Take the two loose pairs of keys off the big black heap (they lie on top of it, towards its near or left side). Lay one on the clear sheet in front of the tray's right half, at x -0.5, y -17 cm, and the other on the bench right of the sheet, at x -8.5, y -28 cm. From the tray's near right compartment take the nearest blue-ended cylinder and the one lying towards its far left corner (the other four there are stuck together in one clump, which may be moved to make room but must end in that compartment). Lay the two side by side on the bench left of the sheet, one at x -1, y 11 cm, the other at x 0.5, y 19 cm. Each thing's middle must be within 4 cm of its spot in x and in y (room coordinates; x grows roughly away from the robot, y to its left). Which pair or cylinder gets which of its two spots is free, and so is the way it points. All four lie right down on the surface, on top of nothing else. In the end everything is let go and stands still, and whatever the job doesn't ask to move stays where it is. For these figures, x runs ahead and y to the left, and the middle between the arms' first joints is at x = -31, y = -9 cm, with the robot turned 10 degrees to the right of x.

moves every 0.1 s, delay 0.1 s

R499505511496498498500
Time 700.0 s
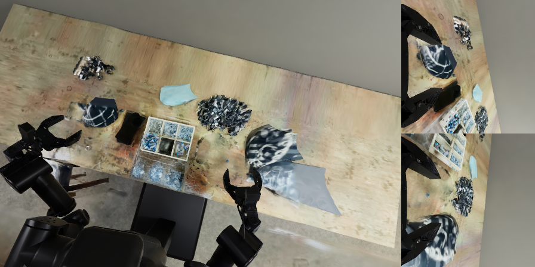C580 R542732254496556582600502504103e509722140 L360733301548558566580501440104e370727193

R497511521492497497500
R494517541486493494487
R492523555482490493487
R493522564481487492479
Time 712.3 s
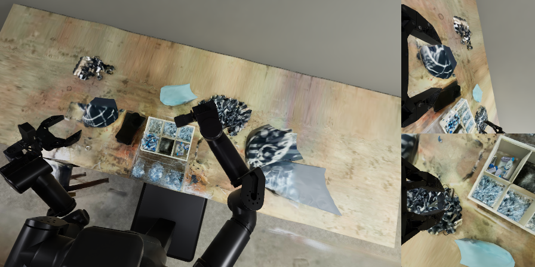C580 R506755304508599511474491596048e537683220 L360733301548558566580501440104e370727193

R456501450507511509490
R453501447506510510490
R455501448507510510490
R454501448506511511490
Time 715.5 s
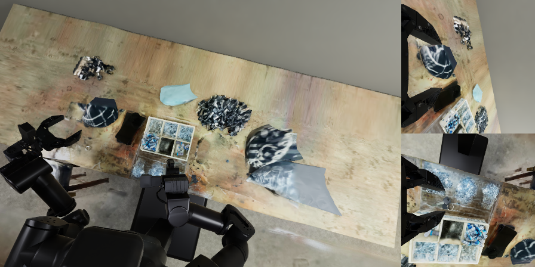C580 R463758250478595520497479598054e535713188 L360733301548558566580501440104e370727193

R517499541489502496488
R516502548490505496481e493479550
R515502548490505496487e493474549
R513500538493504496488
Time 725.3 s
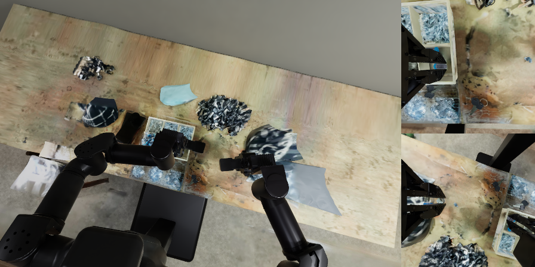C580 R542746255486599500492499600014e570667172 L475770269503599485475486404015e401694256

L501474503503503495490
L502466504507505490490
L501469504508504489490
L500475502507504491490
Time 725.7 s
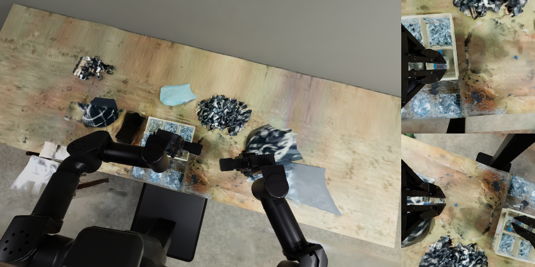C580 R542746255486599500492499600014e570667172 L476758270513599492469497405015e396692258

L499487499503502495490
L499496499e495505498
hold
L500501498
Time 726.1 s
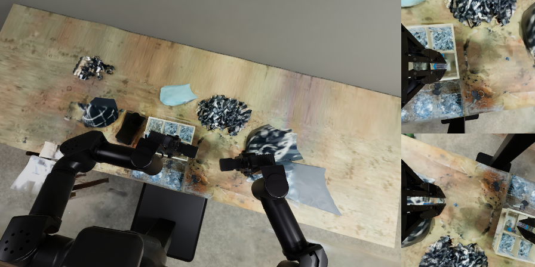C580 R542746255486599500492499600014e570667172 L476755271517598495467501406015e391693258

hold
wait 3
L489499498500501500490
L477498497501502499490
L455498496502502499490
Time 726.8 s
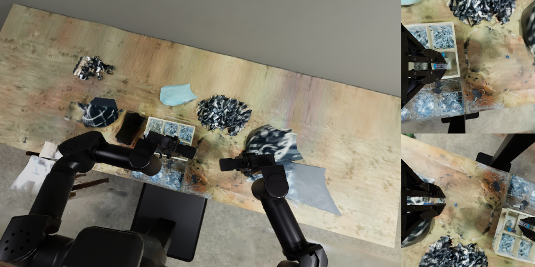C580 R542746255486599500492499600014e570667172 L472754270518598495466501406015e385693257

L441498494502502499490
L431499493502502500490
L428500492502502501490
L426501492502502502490
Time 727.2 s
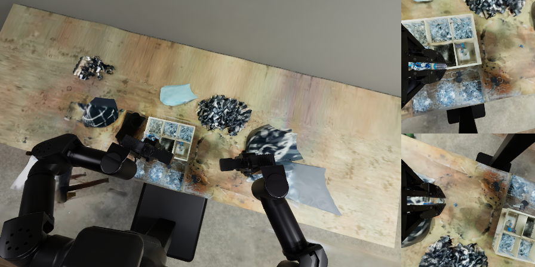C580 R542746255486599500492499600014e570667172 L447753266519598497461505408015e361692252

L426502492501502503490e431491465
L425505491500502505490e436486461
L425508488499501507490
L428510489499501507490
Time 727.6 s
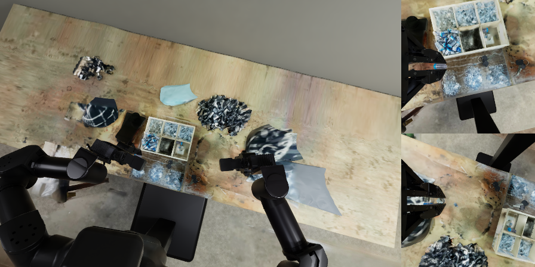C580 R542746255486599500492499600014e570667172 L419754262514599498457504410015e336685239

L431512491500501506490
L446522493500500505490
L462532494499500505490
L481531495498500503490
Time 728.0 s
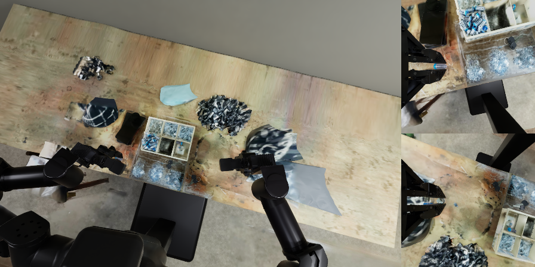C580 R542746255486599500492499600014e570667172 L399762260508600498455502411015e323675228

L492524496
L499517498
L500514498
L500507499500500500516
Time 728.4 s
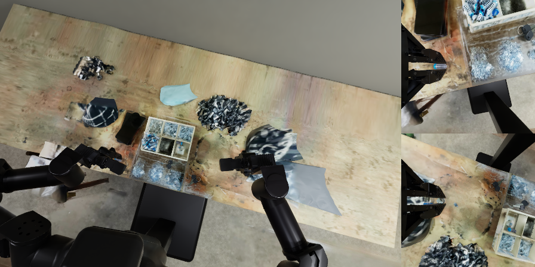C580 R542746255486599500492499600014e570667172 L397769259506600497455500411015e322676227

L500503499500500500516
L500501499500500500513
L500501499500500500506
hold
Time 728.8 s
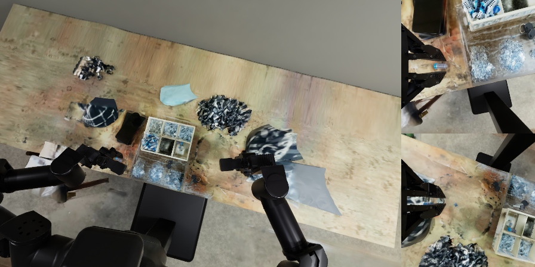C580 R542746255486599500492499600014e570667172 L397770259506600497455500411028e323677227

hold
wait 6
L500490500
L500479500
L505466504
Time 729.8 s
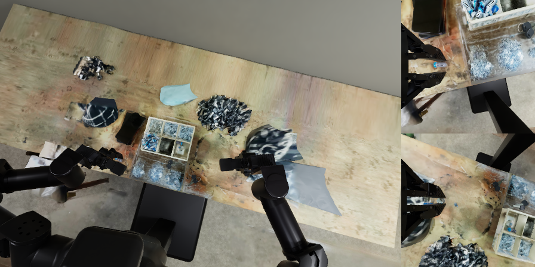C580 R542746255486599500492499600014e570667172 L397768258506600496455500411029e322677227

L510459506502499499500
L527467511505499496500
L540477513507499495500
L556488511507499493500
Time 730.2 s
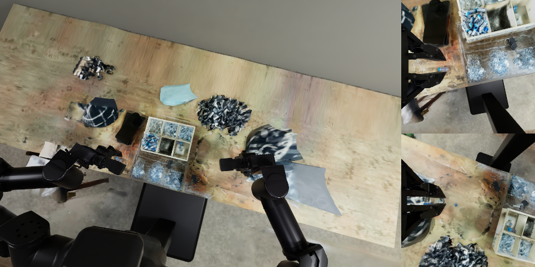C580 R542746255486599500492499600014e570667172 L405754261509600502458506410029e327679231

L565493510508499492500
L567497509509499493500e552542527
L568498509510499494500e559537527
L568504506512497495500
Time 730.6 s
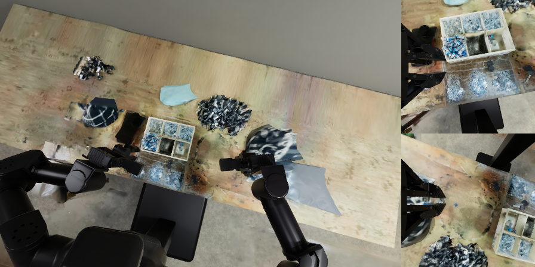C580 R542746255486599500492499600014e570667172 L427753267516597515462520410029e342692240

L568504507515496496500
L567505506516496498500
L566509505517494498500
L559513501516493499500e560571424
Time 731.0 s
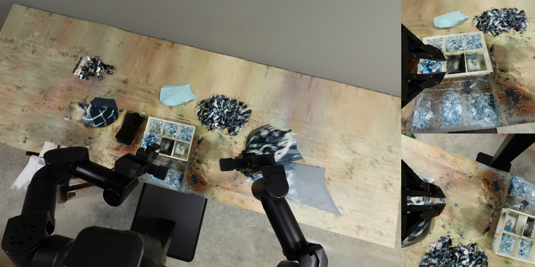C580 R542746255486599500492499600014e570667172 L455753274520588543471547416029e371708242

L548514494512493500500e550561418
L525521490504492500500e534537438
L519516490502496500500
L509505497
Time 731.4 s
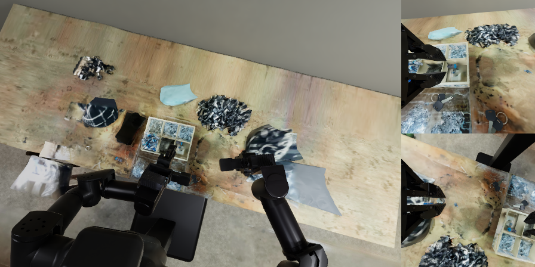C580 R542746255486599500492499600014e570667172 L469756273517581556477558422029e387723224

L503502498
hold
hold
L500510507500499500493
L502518513500498500493
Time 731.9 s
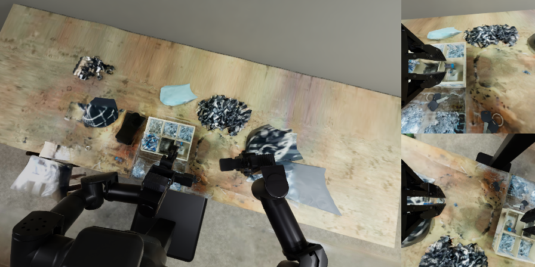C580 R542746255486599500492499600014e570667172 L471758274517581557478559422028e390724221

L502522517500498501488e504504490
L504522518500498501491e505504487
L501521511499498500494
L501516509
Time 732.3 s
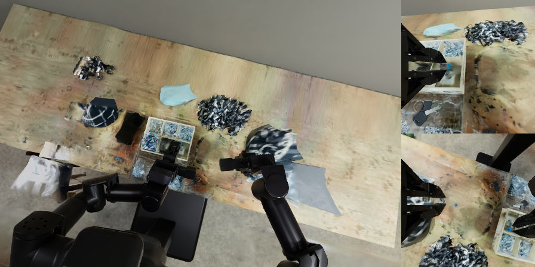C580 R542746255486599500492499600014e570667172 L472767280515581557480559422017e392725219

L501508505
L500502502
L498502498498500501500
L498502495497500501500
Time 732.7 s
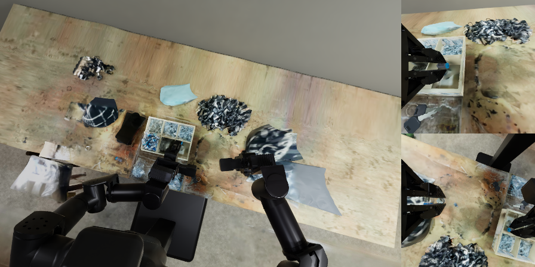C580 R542746255486599500492499600014e570667172 L472768281515581557480559422017e392725219

L498502492494500502500
L497502490491501503500
L497502491489501503500
L497502491489500503500
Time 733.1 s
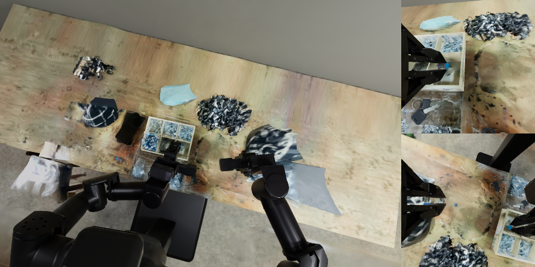C580 R542746255486599500492499600014e570667172 L472768278513587548479550416017e393724221

L497502493491500503500
L498502495493500503500
L498497498496500502505
L499491500498500501505
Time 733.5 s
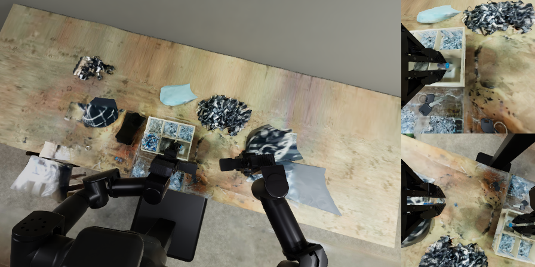C580 R542746255486599500492499600014e570667172 L471768276510592539478540411017e395723224

L500485503500500500510
L501482505501500500508
L501488505501501500505
L501495504
